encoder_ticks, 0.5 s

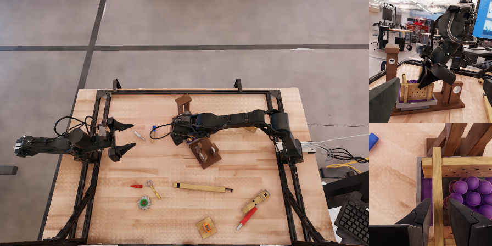R joints -5 122 97 -47 23 50, 111 7 102, 42 25 -87, 51 -86 0, 14. L joints -2 0 2 1 -17 -6, 37 227 221, 23 -97 5, -97 -23 12, 80. Camera -298 5 1043, 43 1 -90, 1 -100 -1
1993,3439,3147,1516,2315,2620,14,2021,2051,2068,2056,1860,1978,80

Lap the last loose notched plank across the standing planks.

1974,3223,2952,1524,2288,2539,38,2021,2051,2068,2056,1860,1978,80
